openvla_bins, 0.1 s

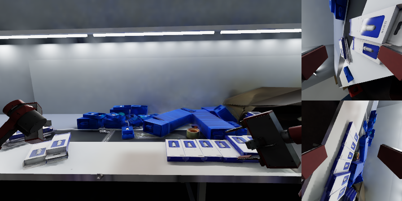R 314 160 529, -49 37 79, -31 -92 24, 92. L -534 140 703, -35 40 85, 28 91 -31, 92. Base. Camera 432, -1 -98 -18

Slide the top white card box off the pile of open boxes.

128 128 128 128 128 128 252 129 133 145 135 128 134 254 128 128 128
